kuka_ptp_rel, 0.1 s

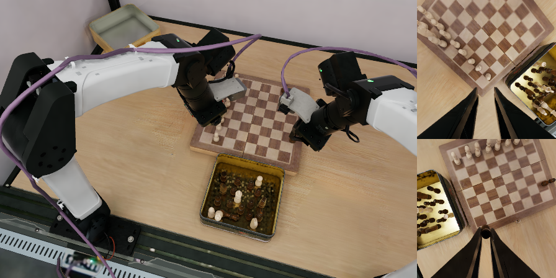R joints 28 96 73 -48 -14 -37, 310 -91 114, 17 36 -92, 93 -37 2, 12. L joints -30 94 73 -52 6 13, 299 111 119, 21 -22 -95, -69 -72 1, 23. Camera -119 6 725, 51 14 -85, 27 -96 0

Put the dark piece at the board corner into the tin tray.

R: PTP_REL {A1 2.04, A2 -0.92, A3 -1.47, A4 -0.05, A5 -0.24, A6 -1.26}
R: GRIP(0.0)
L: PTP_REL {A1 1.31, A2 3.78, A3 4.51, A4 -0.48, A5 -0.89, A6 -2.51}
L: GRIP(22.7)
